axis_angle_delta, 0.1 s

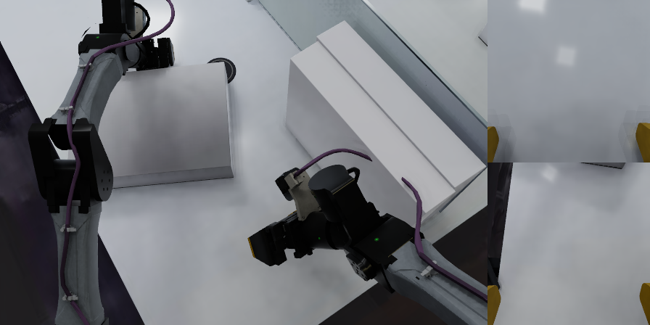R 247 32 112, 10 73 -67, 60 -58 -55, 93. L 631 377 24, 53 10 -84, 20 -98 1, 93. Camera 57 0 901, 36 12 -93, 14 -99 -8

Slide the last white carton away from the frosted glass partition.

right position: 0.0 0.0 0.0; rotation: -0.65 0.76 -0.09 0.1
left position: -2.4 -1.1 -1.7; rotation: -0.14 0.95 -0.29 5.8
